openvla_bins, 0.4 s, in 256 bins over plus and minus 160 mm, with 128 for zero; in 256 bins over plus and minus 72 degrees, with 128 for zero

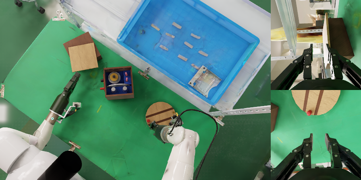R 91 206 1334, -19 8 98, 55 84 4, 29. L -320 -83 1472, 48 -87 14, -3 14 99, 29. Camera 1539, 0 -16 -99

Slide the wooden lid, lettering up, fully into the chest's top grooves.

128 128 128 128 128 128 81 131 124 130 126 131 125 76
